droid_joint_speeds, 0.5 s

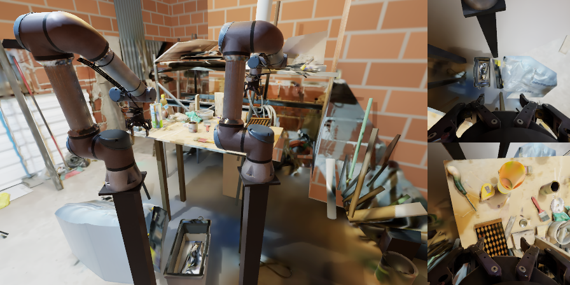R joints 63 -81 95 -111 -82 15, 593 -414 1163, 17 6 -98, 64 76 16, 87. L joints 70 -97 136 -128 -90 -8, 377 311 1002, 0 0 -100, 19 98 0, 87. Camera -806 -23 1443, 92 -9 -39, -10 -100 -1

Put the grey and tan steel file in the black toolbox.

[0.23, 0.55, -0.18, -0.21, -0.16, 0.66, 0.01, 0.00, 0.00, 0.00, 0.00, 0.00, 0.00, 0.01]
